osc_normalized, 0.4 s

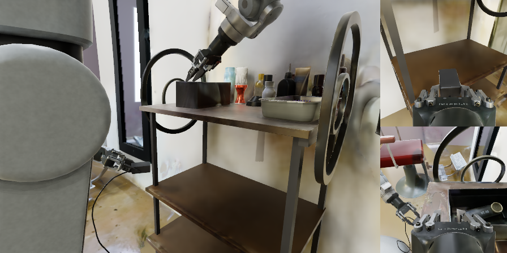R 436 146 102, -11 76 -64, 99 14 -1, 33. L 270 252 -214, 78 -41 -47, -47 -88 0, 44. Camera -17 -376 83, 64 74 -21, 76 -65 0

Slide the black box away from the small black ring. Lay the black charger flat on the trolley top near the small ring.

[0.040, -0.262, 0.404, 0.000, 0.000, 0.000, 0.34, -0.109, 0.448, 0.368, -0.010, -0.016, -0.218, 0.82]
